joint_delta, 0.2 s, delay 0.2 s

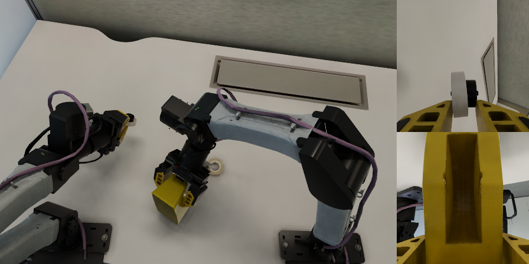R joints 58 109 80 -61 -47 90, 85 50 115, -61 39 -68, -53 -85 -1, 57. L joints -16 52 20 -1 14 -82, 271 193 113, 72 -44 -54, 46 -27 84, 20. Camera -113 -14 792, 47 2 -88, 4 -100 0

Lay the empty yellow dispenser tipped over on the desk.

R501518491519503501459 L500500500500500500496
